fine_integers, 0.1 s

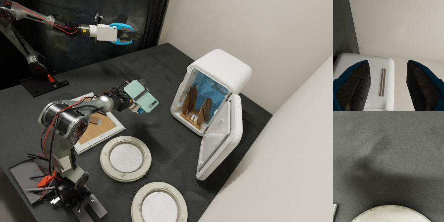R 381 -106 129, 59 38 -71, 42 -90 -13, 23. L 460 253 323, 97 -23 2, 1 12 99, 49. Camera -44 -707 863, 52 50 -69, 83 -50 27
38142,-10585,12914,-26248,-5040,-10165,2287,46021,25319,32253,12165,10887,9511,4948

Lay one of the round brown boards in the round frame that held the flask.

41253,-11983,13894,-25610,-5429,-12308,2270,46016,25308,32244,12155,10890,9502,4964
